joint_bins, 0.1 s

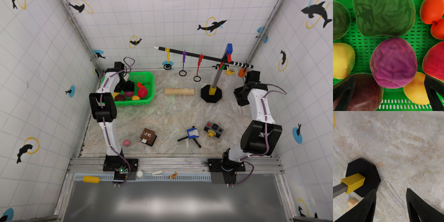R joints -14 87 74 -53 0 60, 347 -392 167, 41 -11 -91, -89 -29 -36, 37. L joints 0 126 108 -59 0 -1, 482 313 86, 25 1 -97, 4 -100 0, 87. Camera -177 1 945, 50 4 -87, 1 -100 -4

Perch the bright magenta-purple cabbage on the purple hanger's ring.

128 128 128 128 128 128 96 128 130 128 130 128 128 232
